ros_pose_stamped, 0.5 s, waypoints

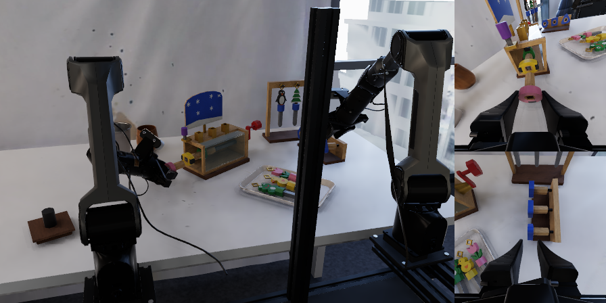R 433 -332 109, 50 16 -85, 15 -98 -10, 26. L 414 178 47, 55 -69 -47, -83 -50 -25, 42. Camera -578 232 528, 90 -20 -40, -22 -98 0
right_pose: {position: {x: 0.4327, y: -0.3320, z: 0.1091}, orientation: {x: -0.961, y: -0.059, z: -0.262, w: 0.068}}
right_gripper: {position: 0.0265}
left_pose: {position: {x: 0.4144, y: 0.1783, z: 0.0474}, orientation: {x: 0.714, y: -0.474, z: 0.491, w: 0.154}}
left_gripper: {position: 0.0423}

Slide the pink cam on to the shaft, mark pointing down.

right_pose: {position: {x: 0.4330, y: -0.3317, z: 0.1097}, orientation: {x: -0.961, y: -0.059, z: -0.261, w: 0.066}}
right_gripper: {position: 0.0268}
left_pose: {position: {x: 0.4195, y: 0.1786, z: 0.0546}, orientation: {x: 0.710, y: -0.475, z: 0.497, w: 0.149}}
left_gripper: {position: 0.0000}
